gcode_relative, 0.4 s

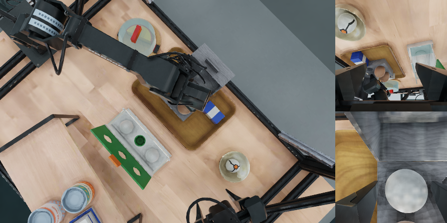R -249 -30 49, -40 1 -92, 2 100 0, 56. L -66 260 163, -16 -47 -87, 95 -31 0, 79. Camera -113 39 732, -4 -5 -100, -73 69 0

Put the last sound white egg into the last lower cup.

T1 G91 G1 X-0.7 Y0.5 Z-2.9 A0.1 B0.0 C0.2 S41.8
T2 G91 G1 X0.0 Y0.0 Z0.0 A0.0 B0.0 C0.0 S79.6
